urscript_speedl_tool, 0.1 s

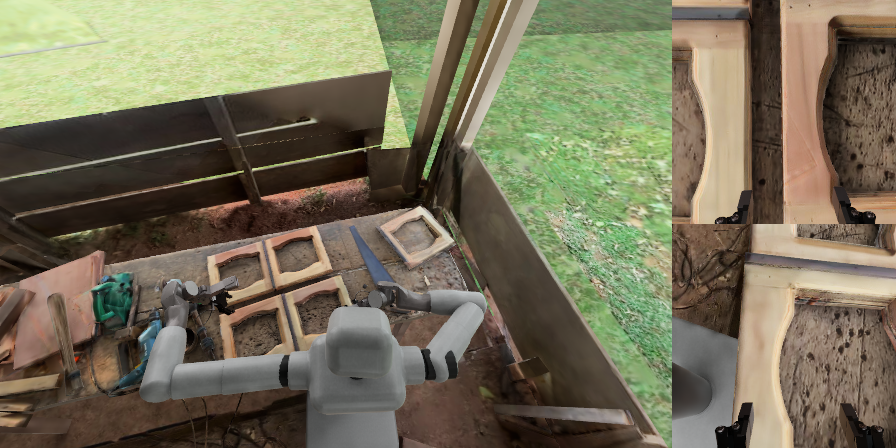R -9 1218 337, -60 79 -11, -35 -13 93, 69. L -483 1213 410, 34 93 12, 36 -1 -93, 64. Camera 1337, -2 83 56, 100 2 0

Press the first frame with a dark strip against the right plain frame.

halt
